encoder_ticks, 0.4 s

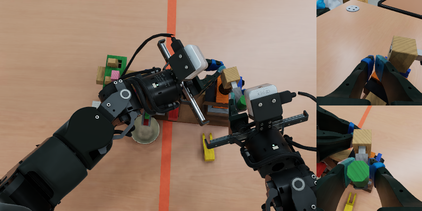R joints -23 26 -10 117 19 -2 -23, 278 -125 198, 84 28 -46, 31 -95 -1, 15. L joints -25 -12 49 66 -20 -24 -1, 339 -95 174, 45 -85 -26, -89 -47 0, 0. Camera 44 4 914, 29 1 -96, 3 -100 0
1786,2339,1931,3380,2263,2030,1782,15,1762,1908,2601,2797,1822,1779,2040,0

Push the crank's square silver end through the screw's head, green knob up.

1818,2325,1917,3367,2255,2021,1764,0,1762,1907,2602,2798,1819,1777,2041,0
